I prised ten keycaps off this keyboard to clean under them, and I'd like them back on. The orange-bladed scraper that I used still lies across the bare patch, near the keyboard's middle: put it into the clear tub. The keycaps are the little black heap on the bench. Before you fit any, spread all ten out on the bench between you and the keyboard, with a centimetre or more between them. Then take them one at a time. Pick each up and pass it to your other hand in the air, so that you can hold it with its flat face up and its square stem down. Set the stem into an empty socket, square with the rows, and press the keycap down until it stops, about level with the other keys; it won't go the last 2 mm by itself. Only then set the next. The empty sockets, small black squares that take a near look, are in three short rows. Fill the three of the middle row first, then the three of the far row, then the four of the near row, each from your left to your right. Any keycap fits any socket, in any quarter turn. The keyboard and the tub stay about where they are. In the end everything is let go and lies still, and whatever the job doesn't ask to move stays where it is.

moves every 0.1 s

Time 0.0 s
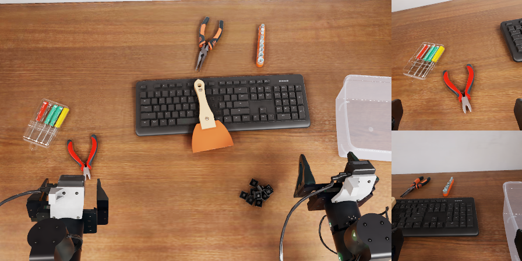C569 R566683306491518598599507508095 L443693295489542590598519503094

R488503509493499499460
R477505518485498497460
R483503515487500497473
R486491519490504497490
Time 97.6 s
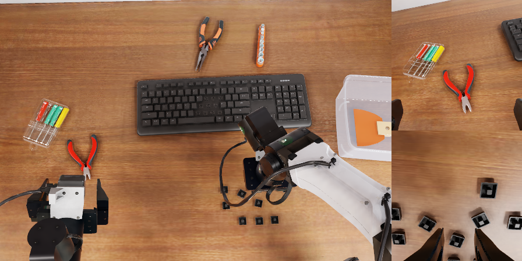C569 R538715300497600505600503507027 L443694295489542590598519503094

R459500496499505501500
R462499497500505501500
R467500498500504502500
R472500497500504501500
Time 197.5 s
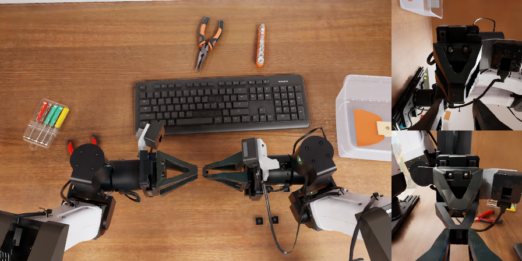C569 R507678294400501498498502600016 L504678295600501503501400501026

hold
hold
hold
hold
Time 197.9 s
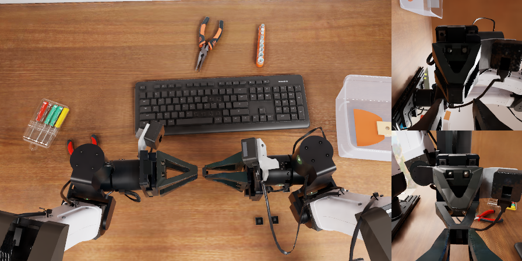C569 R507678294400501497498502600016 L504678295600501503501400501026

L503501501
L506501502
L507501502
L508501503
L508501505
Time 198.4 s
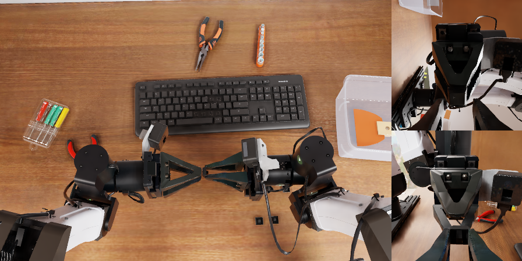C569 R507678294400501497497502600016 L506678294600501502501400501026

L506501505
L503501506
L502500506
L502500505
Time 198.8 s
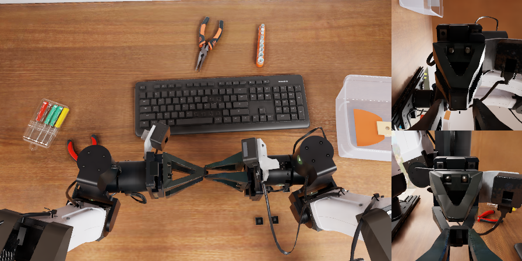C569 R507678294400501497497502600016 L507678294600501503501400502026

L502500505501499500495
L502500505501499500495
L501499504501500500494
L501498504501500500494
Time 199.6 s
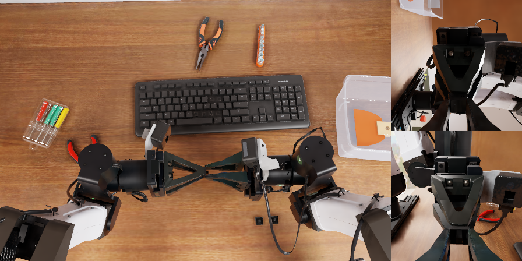C569 R507678294400501498498502600016 L507679295600501504501400502015

L500499501501500500495
L500499501501500500495
L500499501500500500507
hold
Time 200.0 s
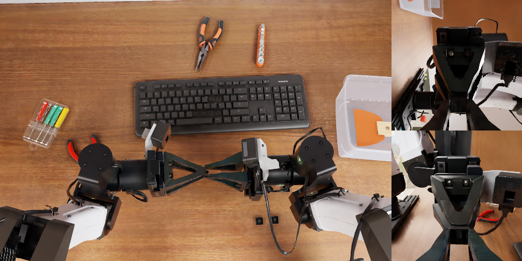C569 R507678295400501498498502600016 L507679295600501503501400501015

hold
hold
hold
hold
R500500499500499500514
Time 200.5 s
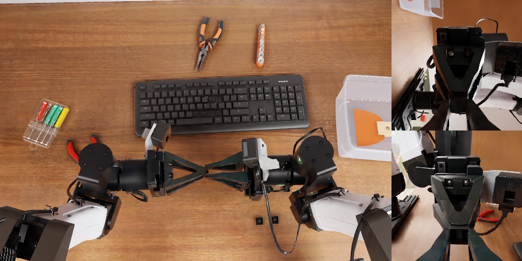C569 R507678294400501498498502600019 L507678295600501503501400501015

R500500499500499500511
R500500500500500500505
L500502499
L500502499
L499502499
R508502501500501498500 L494504503499500503500
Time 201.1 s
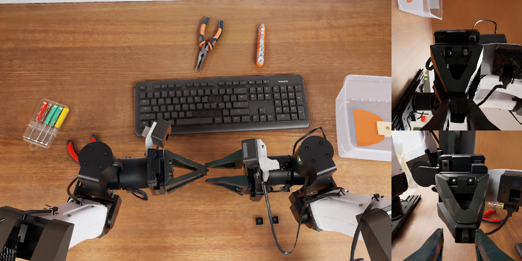C569 R507679294400502497497504600027 L507679295600502503502400503015

R517504501501501496500 L489507507499500507500
R520507497505500490500 L492504517506500512500
R519509494510499484500 L497498526516500516500
R516504496522498482500 L502497531524502518500
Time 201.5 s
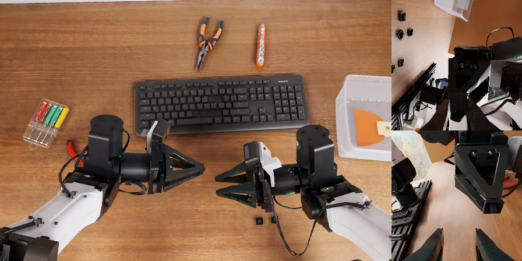C569 R512685290401516494499526596027 L506685298598517501517404524015

R514502504531497482500 L503500535526502520500
R515510507530497480500 L504506537523502522500
R516516508525498477500 L505514536517503523500
R517518507522499475500 L505516535514502524500
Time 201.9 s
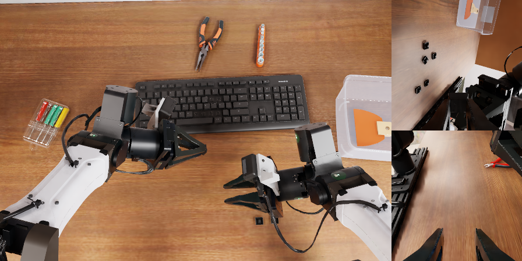C569 R517689286409541494498511599027 L507688310590542503542410511015

R518518507518499474500 L505517535512502524500
R519519505514500473500 L504517535509501525500
R518521503511500472500 L503517535507501525500
R518521502510500472500 L503518535506500525500
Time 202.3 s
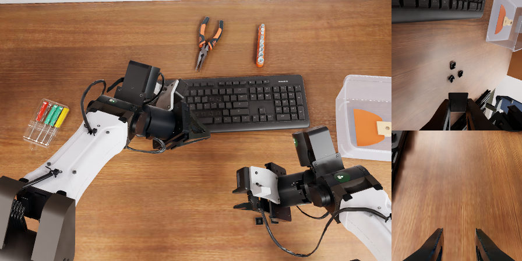C569 R521695284421561497498502600027 L509692319578562503562422507015

R519521502508501472500 L503518535506500525500
R521520502507502472500 L502519535505500525500
R521520502507503472500 L501519535504500526500
R522519503507504471500 L501519535504500526500
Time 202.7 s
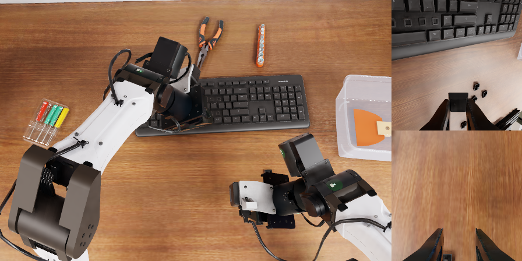C569 R527703281444583500495497600027 L512698330556583504582444505015

R522519503506505471500 L501518535504500526500
R523518503505505471500 L501518535504499525500
R523518503505506471500 L500519535504499525500
R522518503505506471500 L500519535504499526500
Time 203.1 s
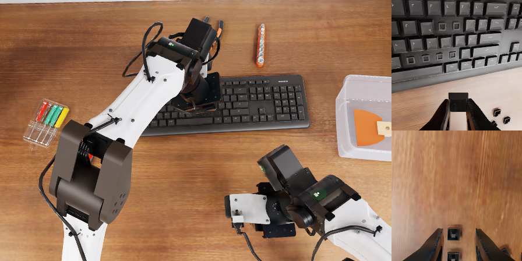C569 R532710278470595503492495600027 L513704340533594504594467503015

R522518504506506471500 L500519535503499526500
R518521506503506476500 L499518532504498524500
R514523508500506482500 L498516528504498521500
R510522507499505487500 L497514522504497518500
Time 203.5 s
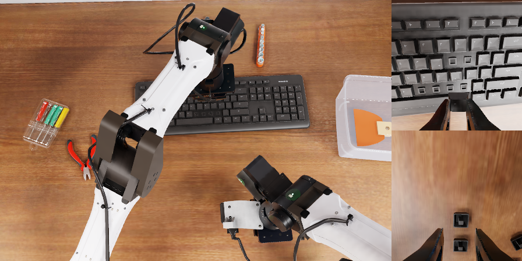C569 R537718278492600503494497600027 L515709348509599504600491502015

R506514506500503492500 L498510516504497512500
R504507504500502495500 L498512511503498507500
R504503503500502497500 L498512506502498504500
R503502503 L498514504500498503500
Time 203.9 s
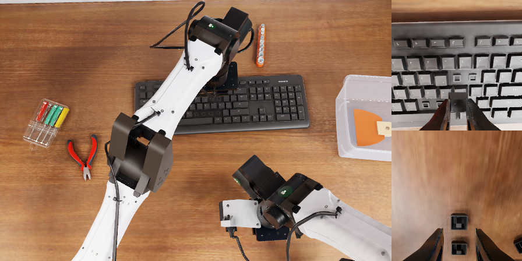C569 R538720278496600502495497600027 L514711352502600508600498502015

R502502503 L498516502
R502502503 L499518502
R502502503 L499517502
R501500503 L500516502
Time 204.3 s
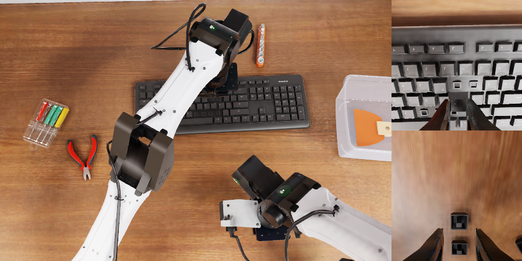C569 R538720278498600502495498600027 L515713353502600508600498502015

R500499502 L498517500
L497517497498498502500
L496516496497498502500
L496512495497498502500
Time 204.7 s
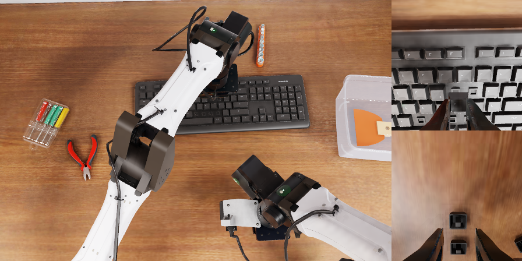C569 R538720278498600502496497600027 L515715353502600509600498502015

L497508497
L497508497
L497508497
L498506498
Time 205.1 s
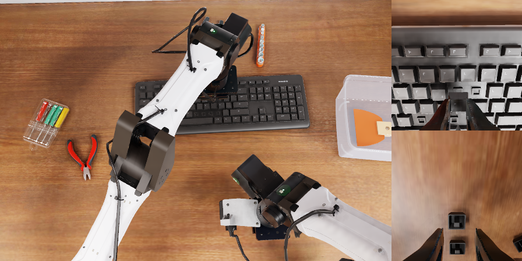C569 R538720279498600503496497600027 L514717352500600507600499503015

L499504500
L499502501
hold
hold
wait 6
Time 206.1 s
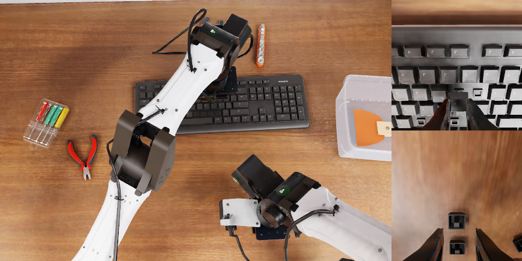C569 R538720279498600503496497600027 L514717352500600507600500504015

hold
L500501500
L501502500
L500504500
L500505499
L499506498499501501500
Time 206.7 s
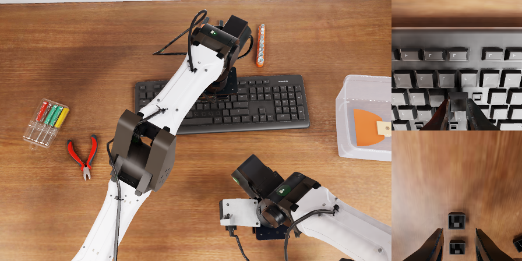C569 R538720279498600503496497600027 L514718353500600507600499504015

L499505498
L500502499
L500502499
L500502499
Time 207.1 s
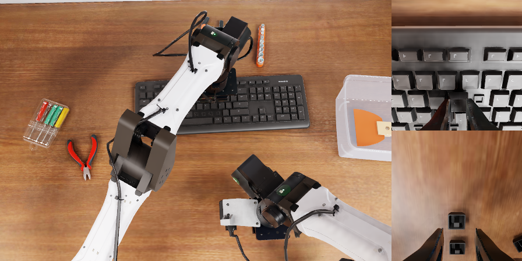C569 R538720279498600503496497600027 L514719352500600507600500504015

L499501498
hold
L499501499
hold
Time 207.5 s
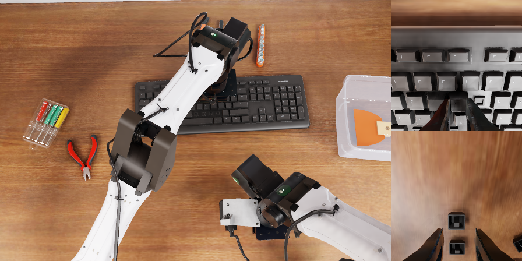C569 R538720279498600503496497600027 L514720352500600506600500504015

hold
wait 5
L501491503502500499514
L503483505503500498500
L503477506504500498496
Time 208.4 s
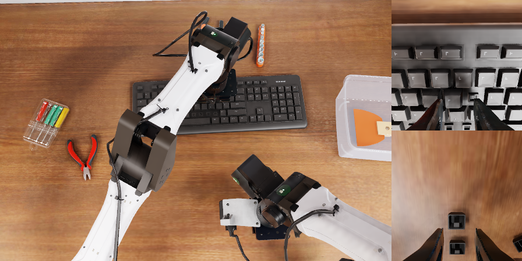C569 R538720279498600503496497600027 L514719352500600506600500503027

L505474508506499497494
L505476508506499496500
L505474506506500496500
L505471506506500495500
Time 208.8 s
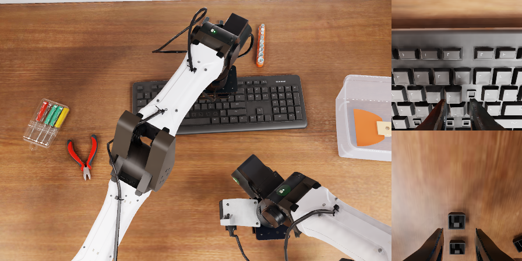C569 R538720279498600503496497600027 L514717353499600508600500503021

L505468505507500495500
L505467505507500495500
L505468505506499495500
L505474504505499496495
L505480503504500496495
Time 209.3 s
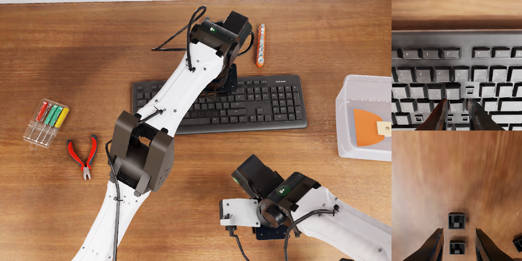C569 R538720279498600503496497600027 L514715353500600509600500503018

L505486503503500497494
L503492501501499498494
L503498501500500498494
L503504501500499498495
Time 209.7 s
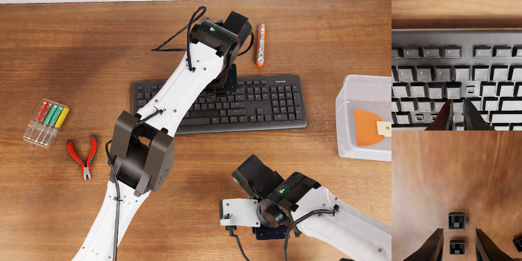C569 R538720279498600503496497600027 L514715353500600509600500503010

L503509501499499499495
L502514499498499500495
L502513499
R500504500499500499500 L502510499498499499500
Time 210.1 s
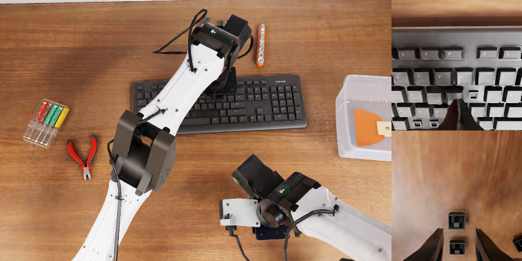C569 R538720279498600503496497600027 L514718352499600507600501503000

R500507499498500498500 L502507499
R500509499498500498500 L502508499499499499500
R499507500499501499500 L502509499
R499508501499501499500 L502509499498499499500
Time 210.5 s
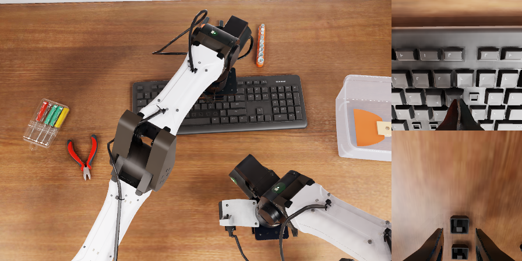C569 R539723278500600500496500600027 L514719352498600507600501503000

R499509500499501498500 L502509498
R500508500 L502509499
R499505501 L502506499
R499503501 L502506499
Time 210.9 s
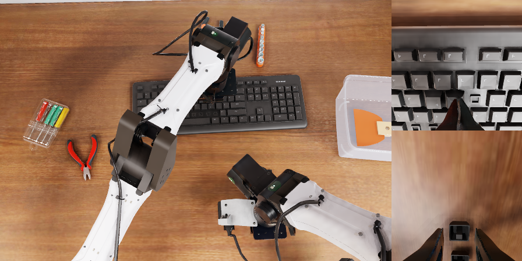C569 R538724278502600498496502600027 L514719352498600506600502503000

R500502500 L502506499
L502506499
L502506499
L502506499
